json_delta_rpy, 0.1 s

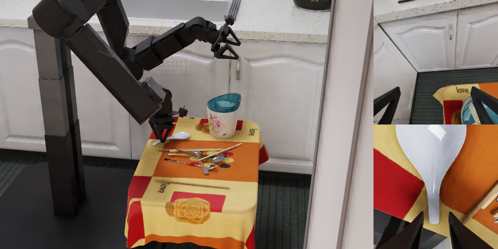R 358 50 29, -1 -8 -100, 60 -80 5, 34. L 608 277 305, 85 11 -51, 2 -98 -18, 99. Base. Camera 757 -1800 1052, -14 88 -46, 99 16 0

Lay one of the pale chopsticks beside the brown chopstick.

{"right": {"position": {"x": 1.2, "y": 0.2, "z": 5.0}, "grip": 0.36}}
